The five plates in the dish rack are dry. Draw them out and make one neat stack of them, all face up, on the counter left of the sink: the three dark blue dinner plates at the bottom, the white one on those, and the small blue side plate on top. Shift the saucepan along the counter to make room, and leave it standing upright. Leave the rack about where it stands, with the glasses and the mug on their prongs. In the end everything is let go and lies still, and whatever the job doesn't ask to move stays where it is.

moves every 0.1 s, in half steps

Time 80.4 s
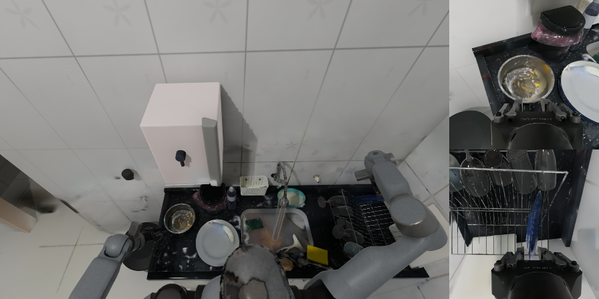C549 R685754389544590501504497600027e629653309 L407783356532579553590492458035e374695231

R526540496
R518528497
R514520496
R508508499500500498474
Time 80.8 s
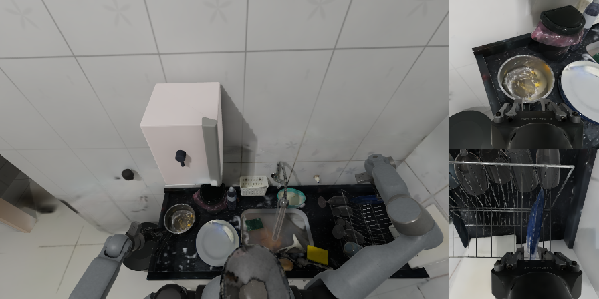C549 R688759389545589500504498600022e630656310 L407783356532579553590492458035e374695231

R506504497500500498474
R504502497500500500484
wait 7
R500492498
R500484498
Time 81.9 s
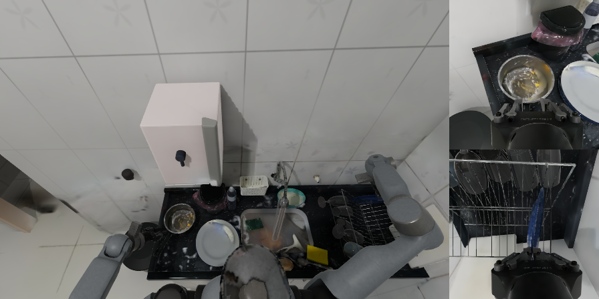C549 R689759388545590500504498600004e630655310 L407783356532579553590492458035e374695231

R500458498
R498436498
R485410494
R474396489
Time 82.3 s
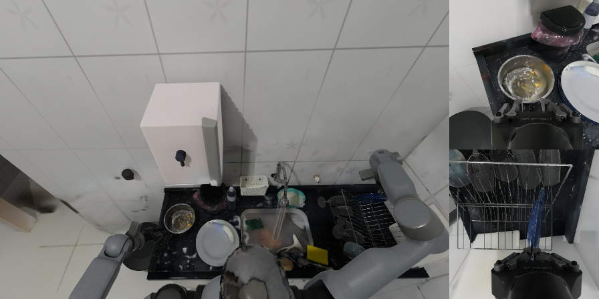C549 R687747386544590499505498600004e629650305 L407783356532579553590492458035e374695231

R454394488
R437398485
R408422489
R386440496
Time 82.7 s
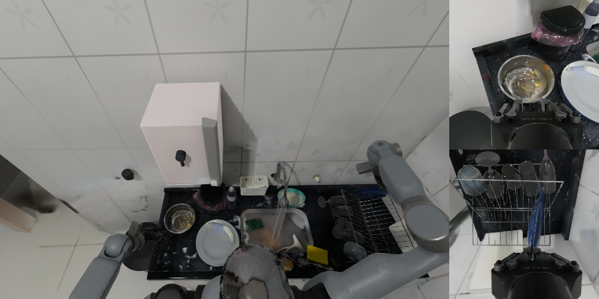C549 R672730382544590500505498600004e626640298 L407783356532579553590492458035e374695231

R368466498e447440495
R363478503e438440507
R373494502499494496497
R378508505500492498497
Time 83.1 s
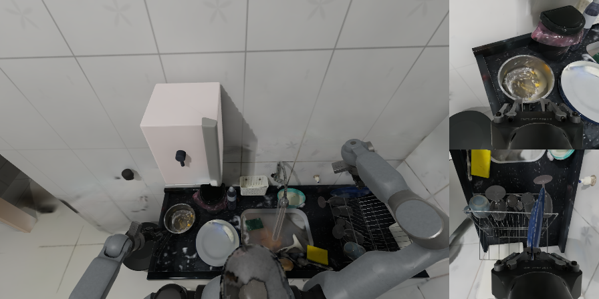C549 R645728383544590501504497600004e618631296 L407783356532579553590492458035e374695231

R401510500508480503497
R426510494515468506497
R449512479518460510497e537498406
R458516472520452509497e551514390
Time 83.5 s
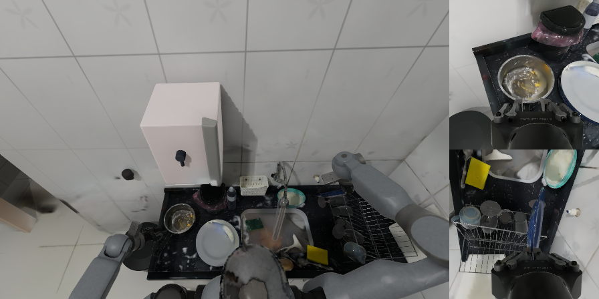C549 R631732382537591521479486597004e622631285 L407783356532579553590492458035e374695231

R462524457518452510497
R454534448516452512497
R449544443516450510497
R447550441514450510497
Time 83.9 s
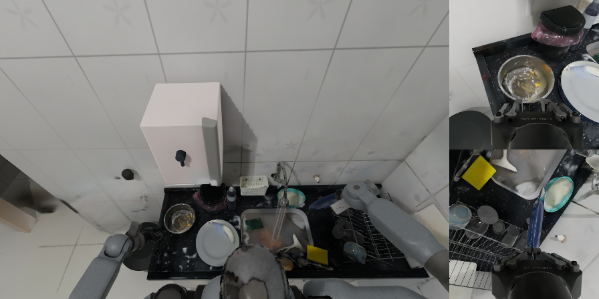C549 R623740372518589542447473580004e633641260 L407783356532579553590492458035e374695231

R442560431512450510497
R445564427514452510497e499536393
R443570413510454513497e478514402
R444570403508456515497
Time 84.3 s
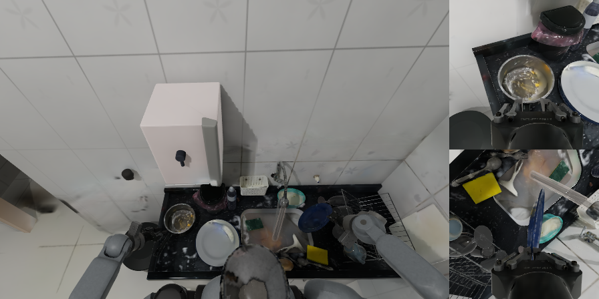C549 R610754357492585553424461552004e633647240 L407783356532579553590492458035e374695231

R443566397504462518497
R437566396501468520497
R423560412501470522497
R410560422502472526497
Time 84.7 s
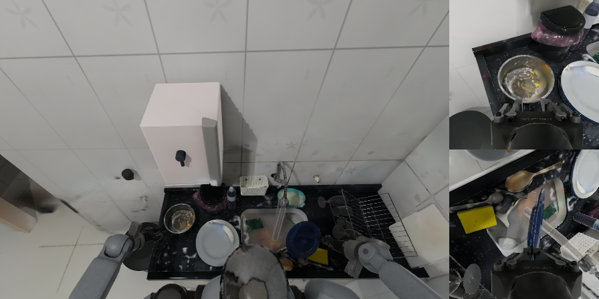C549 R595767337466580549420448530004e630648233 L407783356532579553590492458035e374695231

R395558444504472528497
R387558461504472528497e548540556
R378554483506476527497e563560576
R378556497506478525497
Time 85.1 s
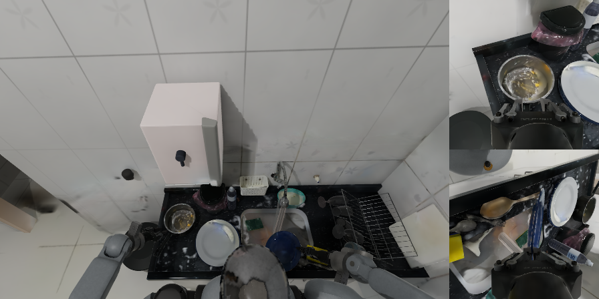C549 R571779331443570543427433512004e639659244 L407783356532579553590492458035e374695231

R375552514506482525497
R374548526506486525497
R375544534505490523497
R376542538505492522497
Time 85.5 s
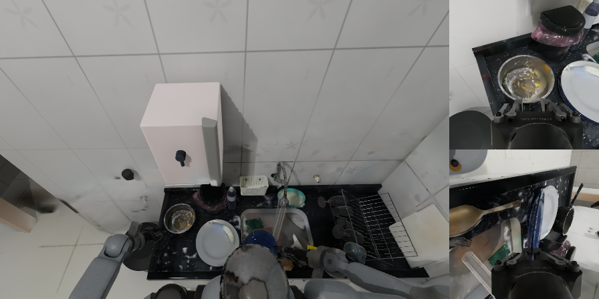C549 R545788336428557540439421502004e649685260 L407783356532579553590492458035e374695231

R378538539503492520497
R383534541501494518497
R391528542502496516497
R395524543502498516497e468628547
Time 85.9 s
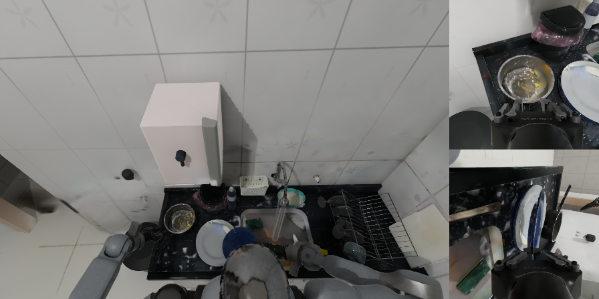C549 R521796344420547537450414500004e647713275 L407783356532579553590492458035e374695231

R399524543502498514497e459624538
R401524542500498514497
R407524539500498514497
R411522541502498512497
